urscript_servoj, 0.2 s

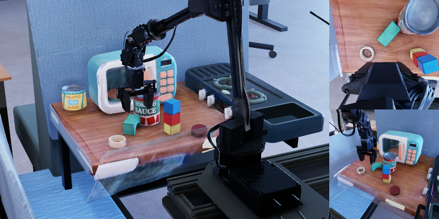R joints 21 9 20 0 59 18, 291 114 96, 0 1 -100, 6 -100 -1, 48. Camera -889 554 638, 84 -36 -40, -40 -92 0
servoj([0.3682, 0.1595, 0.3566, -0.0048, 1.0262, 0.3059])
rq_move(34)

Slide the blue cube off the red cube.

servoj([0.2490, 0.0850, 0.3750, 0.0032, 1.0695, 0.0939])
rq_move(38)
